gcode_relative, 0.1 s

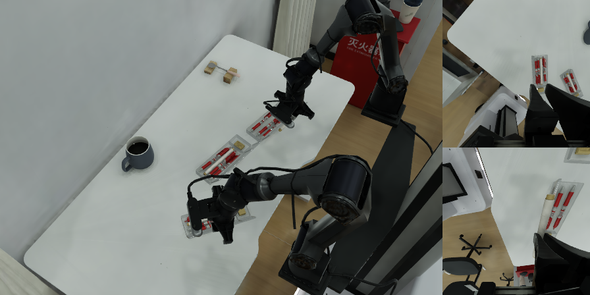R 237 -174 116, 0 -20 -98, 99 -17 4, 11. L 233 338 217, 25 3 -97, 67 -72 15, 24. Camera -26 742 1232, 30 -50 -82, -86 -51 0

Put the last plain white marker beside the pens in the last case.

T1 G91 G1 X12.7 Y-1.6 Z7.2 A0.4 B1.7 C-0.6 S0.0
T2 G91 G1 X0.0 Y0.0 Z0.0 A0.0 B0.0 C0.0 S24.4
